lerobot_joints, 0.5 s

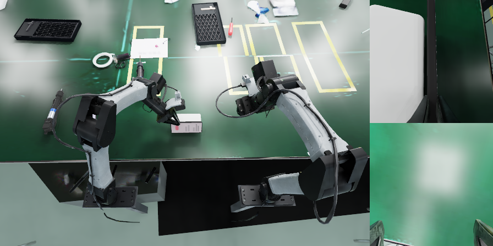R joints 13 81 74 -65 -1 -3, 295 -241 174, 30 9 -95, 27 -96 -1, 80. L joints -25 117 84 -55 44 56, 297 42 70, -28 -63 -72, -93 0 36, 8. Camera -113 -7 848, 46 2 -89, -1 -100 -2
{"right_j1.pos": 12.5, "right_j2.pos": 80.7, "right_j3.pos": 73.8, "right_j4.pos": -64.9, "right_j5.pos": -1.2, "right_j6.pos": -2.6, "right_grip.pos": 82, "left_j1.pos": -25.4, "left_j2.pos": 117.0, "left_j3.pos": 83.8, "left_j4.pos": -55.1, "left_j5.pos": 43.5, "left_j6.pos": 56.3, "left_grip.pos": 8}

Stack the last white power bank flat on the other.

{"right_j1.pos": 12.5, "right_j2.pos": 80.6, "right_j3.pos": 73.7, "right_j4.pos": -64.3, "right_j5.pos": -1.1, "right_j6.pos": -2.5, "right_grip.pos": 82, "left_j1.pos": -25.5, "left_j2.pos": 117.6, "left_j3.pos": 82.1, "left_j4.pos": -53.3, "left_j5.pos": 43.3, "left_j6.pos": 56.0, "left_grip.pos": 0}
